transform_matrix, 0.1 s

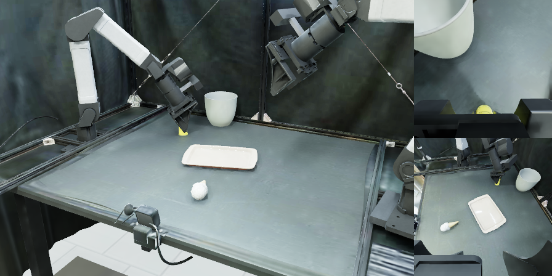R 49 -164 261, 12 73 -67, 99 -16 0, 74. L 226 253 25, 38 -39 -84, -72 -69 -1, 37. Camera -835 -453 495, 81 46 -37, 50 -87 0
right matrix: 0.102 0.988 0.118 0.049 0.667 -0.156 0.729 -0.164 0.738 0.005 -0.674 0.261; gripper: 0.074
left matrix: 0.579 -0.719 0.383 0.226 -0.605 -0.695 -0.390 0.253 0.547 -0.006 -0.837 0.025; gripper: 0.037

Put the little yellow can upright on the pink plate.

right matrix: 0.102 0.988 0.118 0.049 0.667 -0.156 0.729 -0.164 0.738 0.004 -0.675 0.260
left matrix: 0.579 -0.719 0.384 0.226 -0.605 -0.695 -0.389 0.253 0.547 -0.007 -0.837 0.025; gripper: 0.000
